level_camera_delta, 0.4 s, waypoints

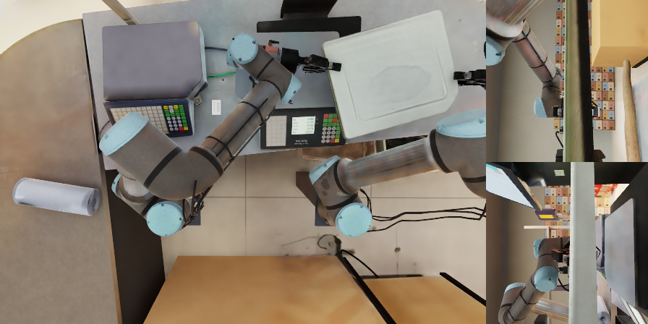R 592 977 167, -100 0 3, 0 100 -1, 56. L 257 982 197, 99 -5 -14, 5 100 -1, 21. Camera 1255, -2 100 -8, 100 2 0

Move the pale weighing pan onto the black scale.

R482499500500500500496 L500500500500500500479
